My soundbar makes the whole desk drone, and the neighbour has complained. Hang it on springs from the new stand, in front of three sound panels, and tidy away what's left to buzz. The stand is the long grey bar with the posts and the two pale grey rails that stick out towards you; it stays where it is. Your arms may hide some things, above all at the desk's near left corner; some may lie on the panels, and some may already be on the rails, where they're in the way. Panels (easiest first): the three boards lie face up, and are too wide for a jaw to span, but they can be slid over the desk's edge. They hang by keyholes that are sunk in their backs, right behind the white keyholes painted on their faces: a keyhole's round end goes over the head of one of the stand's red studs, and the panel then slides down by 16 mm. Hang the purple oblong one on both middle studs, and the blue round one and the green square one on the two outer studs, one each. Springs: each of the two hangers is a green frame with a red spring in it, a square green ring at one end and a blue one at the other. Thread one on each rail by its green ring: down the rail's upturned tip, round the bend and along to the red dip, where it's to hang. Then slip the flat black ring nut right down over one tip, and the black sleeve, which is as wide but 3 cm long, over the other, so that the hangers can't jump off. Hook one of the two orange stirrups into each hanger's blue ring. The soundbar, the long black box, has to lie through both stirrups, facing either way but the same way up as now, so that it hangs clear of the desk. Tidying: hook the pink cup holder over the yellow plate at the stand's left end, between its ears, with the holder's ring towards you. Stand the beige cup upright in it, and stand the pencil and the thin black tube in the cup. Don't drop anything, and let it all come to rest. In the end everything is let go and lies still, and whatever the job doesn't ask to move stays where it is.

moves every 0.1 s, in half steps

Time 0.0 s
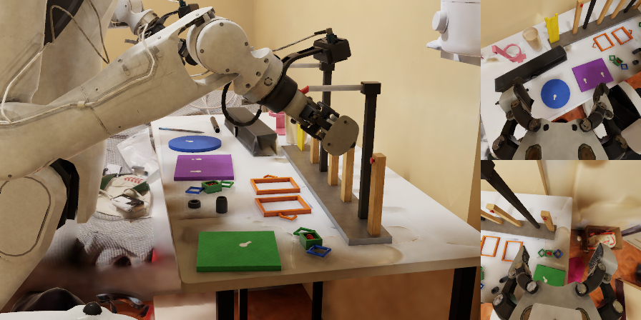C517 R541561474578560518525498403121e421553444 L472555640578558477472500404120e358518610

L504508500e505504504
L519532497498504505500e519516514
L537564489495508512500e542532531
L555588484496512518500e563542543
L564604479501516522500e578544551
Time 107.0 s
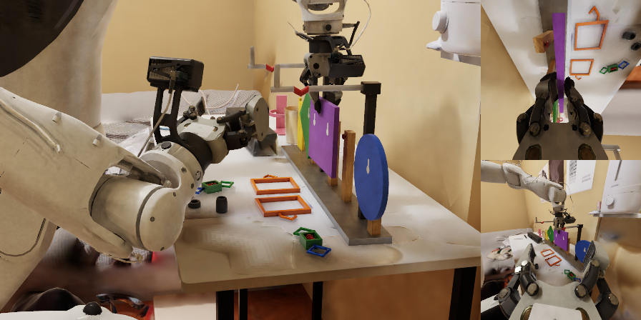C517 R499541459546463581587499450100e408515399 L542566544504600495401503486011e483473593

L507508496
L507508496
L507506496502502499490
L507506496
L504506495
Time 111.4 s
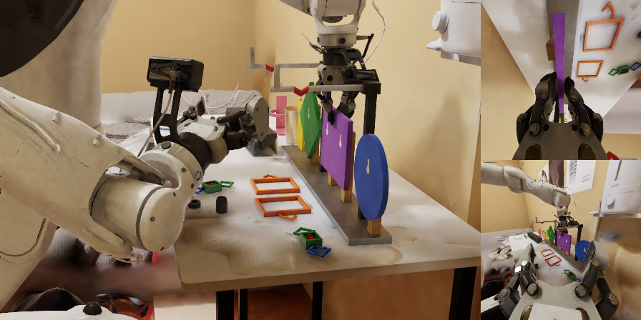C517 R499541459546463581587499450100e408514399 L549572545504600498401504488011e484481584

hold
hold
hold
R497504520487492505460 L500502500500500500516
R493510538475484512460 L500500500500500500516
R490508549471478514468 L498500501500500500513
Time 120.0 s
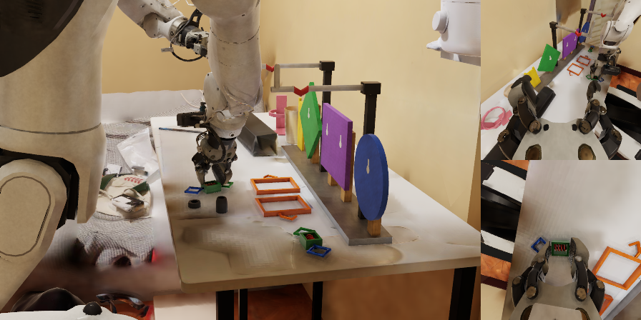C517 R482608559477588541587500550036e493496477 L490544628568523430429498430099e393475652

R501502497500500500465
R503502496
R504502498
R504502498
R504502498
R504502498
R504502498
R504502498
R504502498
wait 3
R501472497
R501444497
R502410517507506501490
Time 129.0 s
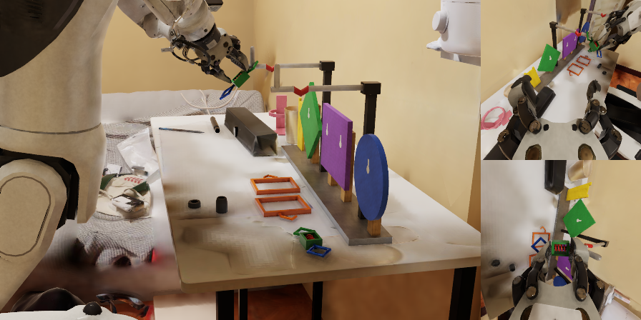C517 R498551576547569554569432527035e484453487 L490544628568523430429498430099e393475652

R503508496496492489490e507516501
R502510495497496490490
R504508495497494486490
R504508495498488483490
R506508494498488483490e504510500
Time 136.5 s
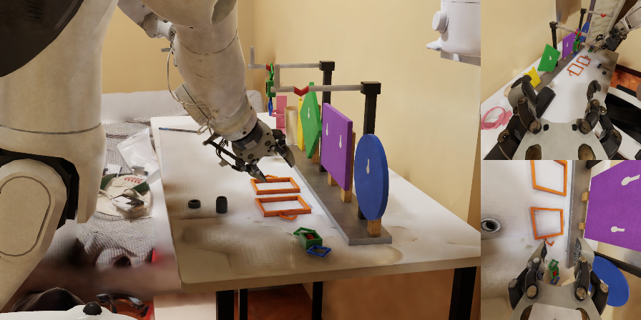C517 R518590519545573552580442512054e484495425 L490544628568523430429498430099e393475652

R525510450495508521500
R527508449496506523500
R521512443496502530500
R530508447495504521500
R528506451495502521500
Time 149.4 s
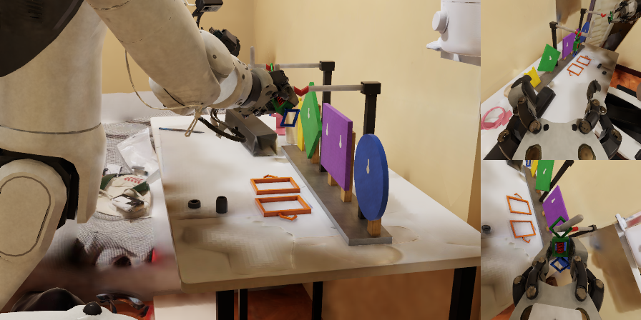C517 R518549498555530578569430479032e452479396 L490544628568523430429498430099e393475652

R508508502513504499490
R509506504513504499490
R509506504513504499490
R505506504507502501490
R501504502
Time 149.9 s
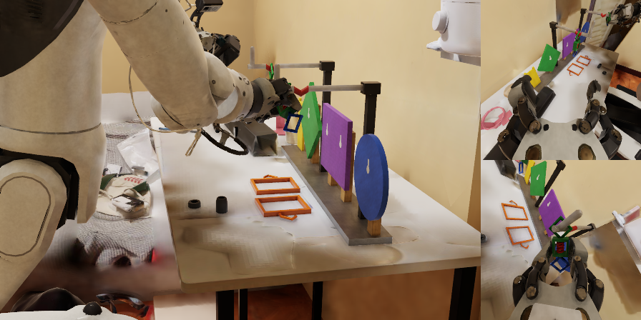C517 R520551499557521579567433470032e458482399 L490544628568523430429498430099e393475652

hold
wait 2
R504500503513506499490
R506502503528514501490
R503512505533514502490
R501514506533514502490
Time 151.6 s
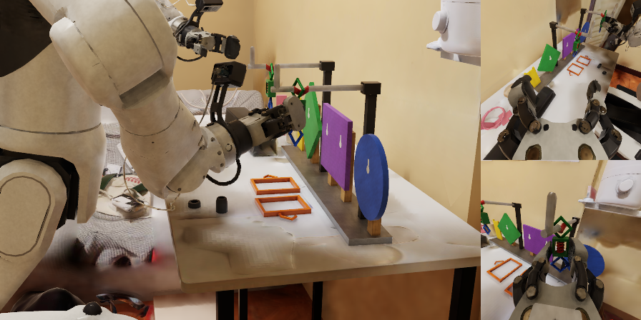C517 R526553503582471550547484413032e465518414 L490544628568523430429498430099e393475652

R505512509522510502490
R505510509522510502490
R507510508523512501490e474556528
R505510509520510503490e468552525
R501510502511506503515
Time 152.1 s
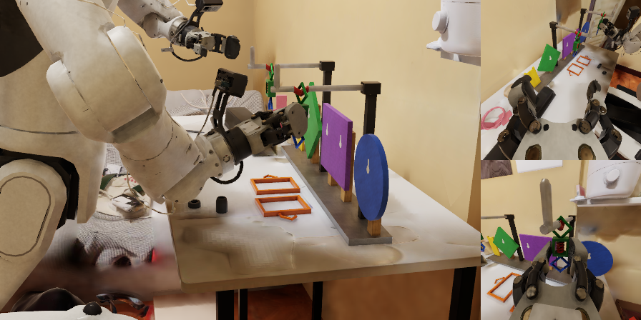C517 R527555505586464536539501408032e461529420 L490544628568523430429498430099e393475652

R500504500503502501515
R500500500500500500513
hold
hold
hold
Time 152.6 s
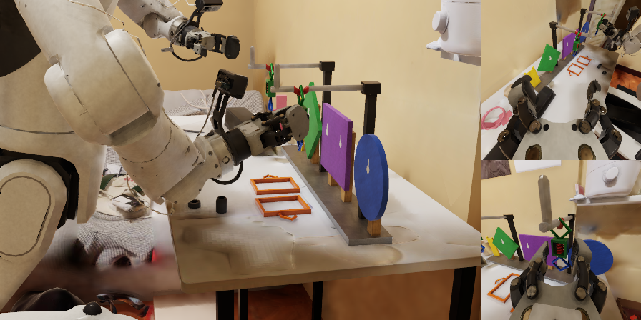C517 R527555505586464536539502408045e460530420 L490544628568523430429498430099e393475652

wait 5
R474510489
R448522481
R452526483
R454534496494494510500e463508482
R447540504491490516500e463500475
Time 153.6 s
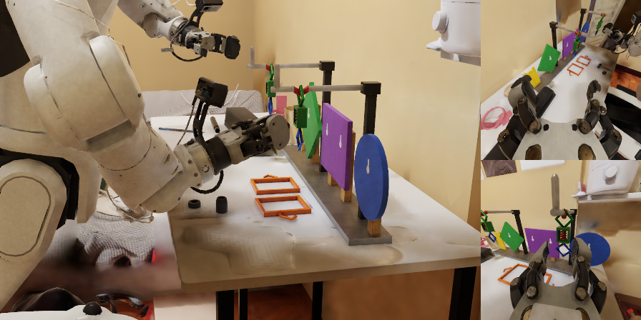C517 R517560503586468539541501409045e455531417 L490544628568523430429498430099e393475652

R461534499494494515500
R468532513492490518500
R468540525487484526500
R462546530482480530500
R464544529481480528500
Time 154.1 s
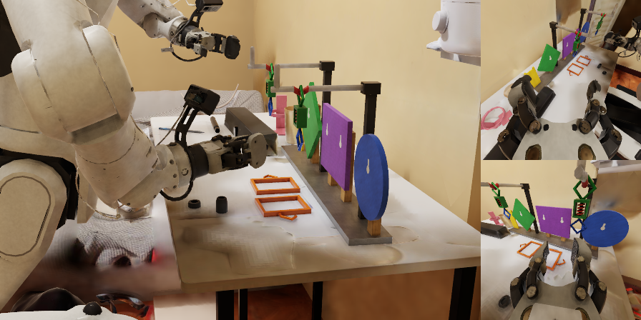C517 R508571508585492552552501415045e454527413 L490544628568523430429498430099e393475652

R463542527480482527500
R463542527480482527500
R464542529479482528500e509480491
R465540528479482528500e510482492
R465538528478484526500
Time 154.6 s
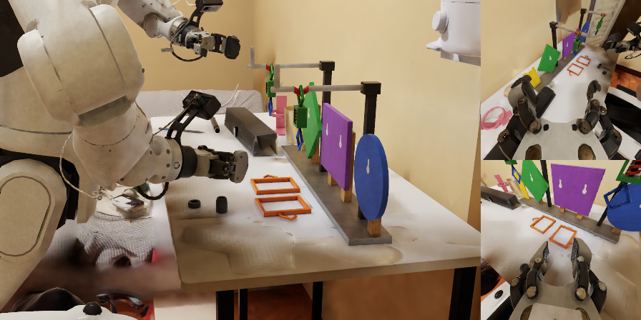C517 R499583515574524563565500424045e457521411 L490544628568523430429498430099e393475652

R465538528477482524500
R478520519489488513500
R482516517491492512500
R477526517485490515500
R479522521487490514500
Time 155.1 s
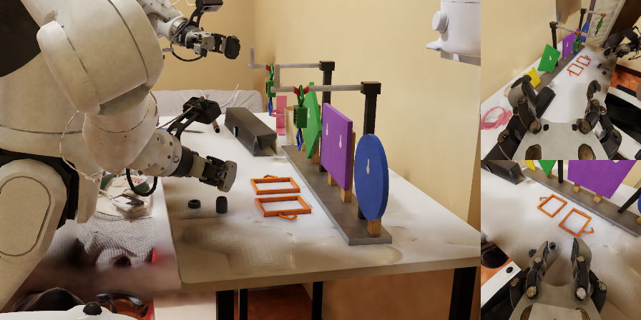C517 R493591519562544565572500431045e462519412 L490544628568523430429498430099e393475652

R487512514493494508500
R488510511493494508500
R487514509491494509500
R488512511492494507500e500506504
R490510510494496506500e497508504
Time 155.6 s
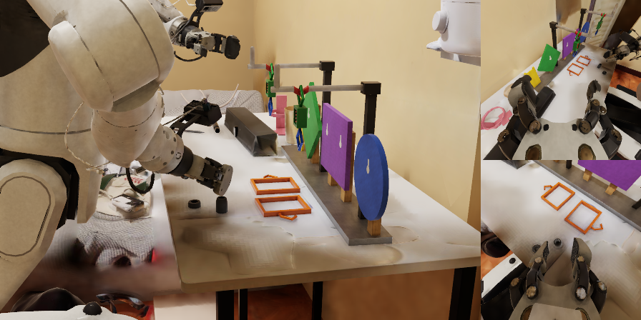C517 R490594521556553564576500435045e464519414 L490544628568523430429498430099e393475652

R489510509495496507500
R490510510494496506500
R490510510494496506500
R492506507
R496502502
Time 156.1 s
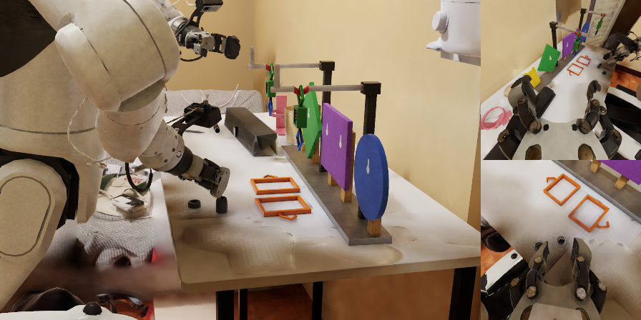C517 R489596523552557563577500437045e466519415 L490544628568523430429498430099e393475652

hold
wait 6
R503518505
R507534508
R507530505
R506524503
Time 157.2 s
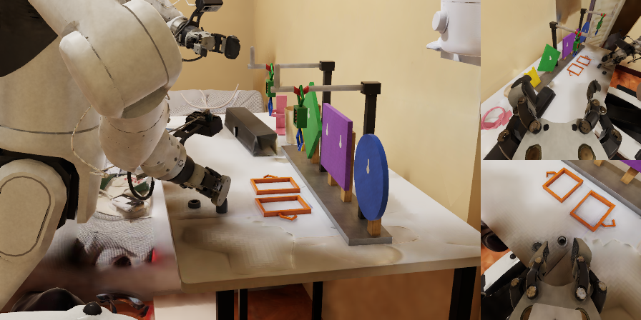C517 R489601524551558564578500437045e466521418 L490544628568523430429498430099e393475652

R507522505
R506524503500498500500
R504518503
R505514502
R504514503
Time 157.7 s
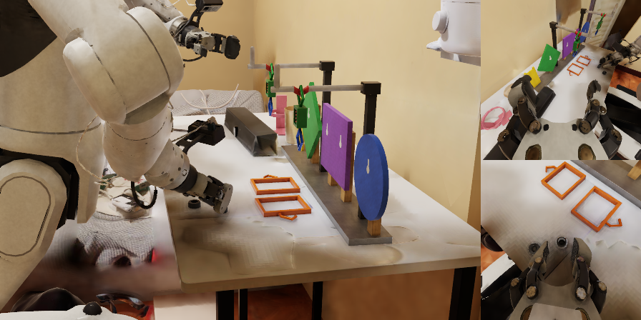C517 R490605525551558564578500438045e466524420 L490544628568523430429498430099e393475652

R504514503
R504516503
R504512503
R503506501500500500460e490508499
R502502499500500500460e491506496
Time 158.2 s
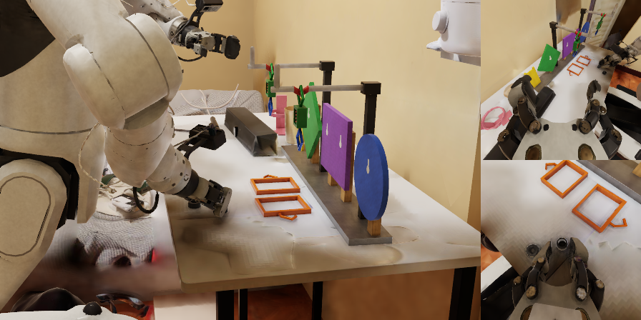C517 R490607526550557565579501438027e466525421 L490544628568523430429498430099e393475652

R503502496500502500467
R503502496500502500480
R503502496499502498480
R503502496497500499480
hold
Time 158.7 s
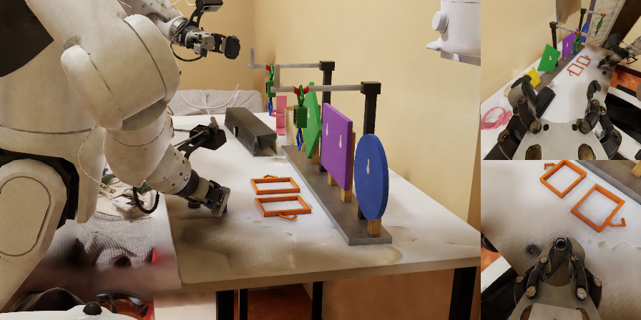C517 R491607526551558564578500438021e465525420 L490544628568523430429498430099e393475652

hold
hold
hold
R499472498
R500442500
R499422530507496501490
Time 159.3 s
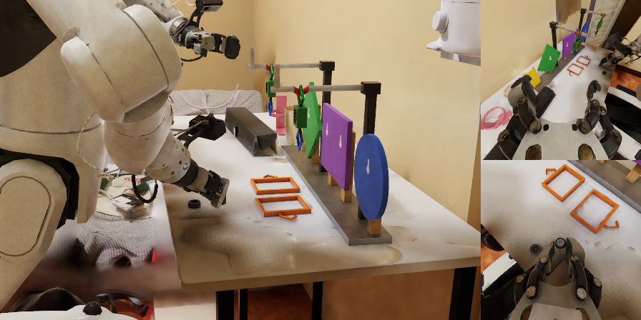C517 R490601526550558564579501438021e466523419 L490544628568523430429498430099e393475652

R493420558513492502490
R492420580515488503490
R492420589517486502490
R497412582514486501490
R501404572512486500490
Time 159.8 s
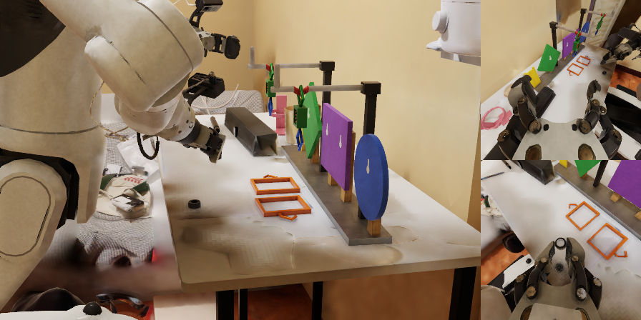C517 R488582544540553575585510448021e472520423 L490544628568523430429498430099e393475652

R508394564511488499490
R510390556508490498490
R515388549505490497490
R518386545505492497490
R523384542503494496490
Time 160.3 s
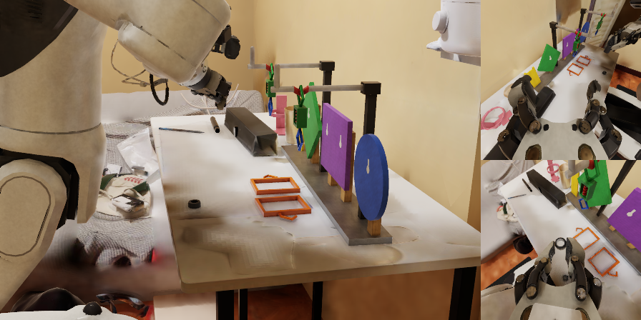C517 R490557556534550580589512455021e481512429 L490544628568523430429498430099e393475652

R525384541501494497490
R532384542499494494490
R537386542496494493490
R549400551493496492490
R561410560491498491490
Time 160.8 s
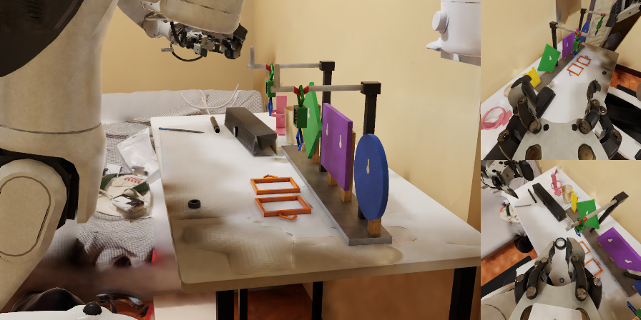C517 R499532567531554578591507459021e490500438 L490544628568523430429498430099e393475652

R546448550492498493490
R530474534497500495490e516466537
R517498518496500497490e509480525
R515498515
R512498514496500497490
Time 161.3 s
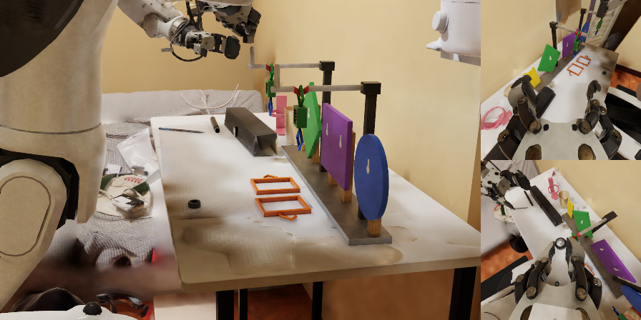C517 R505528574532556576591502460021e494493447 L490544628568523430429498430099e393475652

R512498514
R510496515
R511498512497502499490
R507498508
R505498504
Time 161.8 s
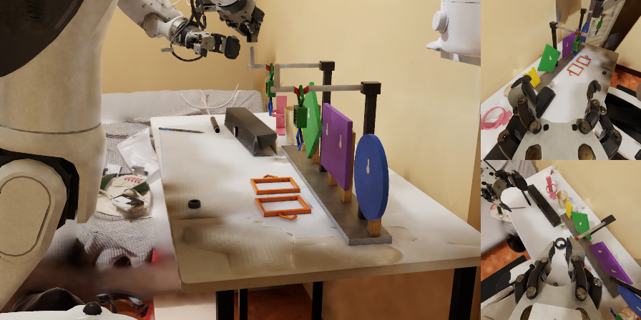C517 R506528576533558575591500459021e494492451 L490544628568523430429498430099e393475652

hold
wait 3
R500508500
R502516499
R502524499
R502522499
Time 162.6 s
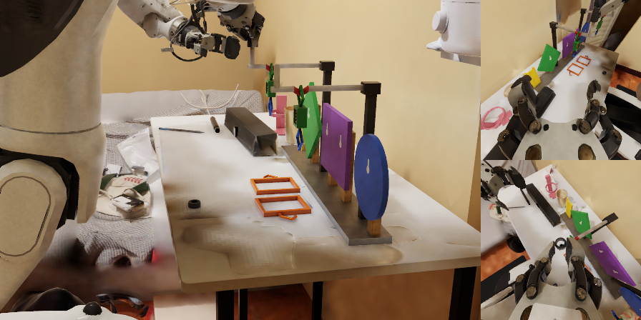C517 R507531576533558574591500459021e494493451 L490544628568523430429498430099e393475652

R500526500
R502526499
R502524499
R500514500
R500512500
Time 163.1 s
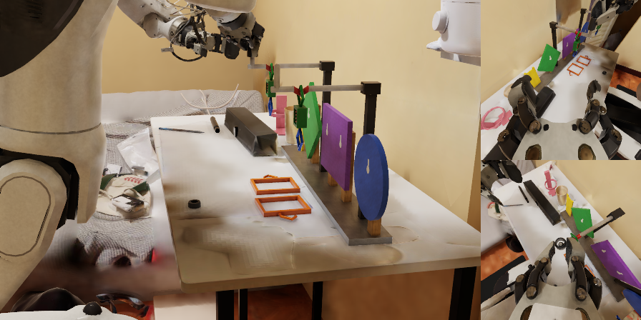C517 R507536576533558574591501459021e494495451 L490544628568523430429498430099e393475652

R500512500
R502514499
R502516499
R502516499
R500510500500500500516
